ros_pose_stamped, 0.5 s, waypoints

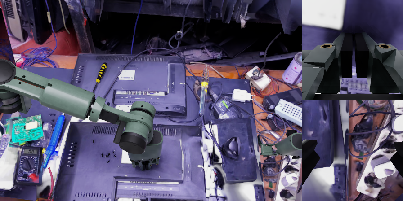R 400 -456 123, 24 1 -97, -2 -100 -1, 75. L 352 -36 91, 0 0 -100, 17 -98 0, 3. Camera 11 -75 967, 56 3 -83, 6 -100 0
right_pose: {position: {x: 0.4005, y: -0.4559, z: 0.1232}, orientation: {x: -0.992, y: 0.009, z: -0.122, w: 0.005}}
right_gripper: {position: 0.0754}
left_pose: {position: {x: 0.3519, y: -0.0361, z: 0.0915}, orientation: {x: -0.996, y: -0.087, z: -0.001, w: 0.000}}
left_gripper: {position: 0.0031}

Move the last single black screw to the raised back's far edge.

right_pose: {position: {x: 0.4015, y: -0.4589, z: 0.1242}, orientation: {x: -0.992, y: 0.010, z: -0.123, w: 0.006}}
left_pose: {position: {x: 0.3512, y: -0.0376, z: 0.1100}, orientation: {x: -0.996, y: -0.087, z: -0.001, w: 0.001}}
left_gripper: {position: 0.0000}
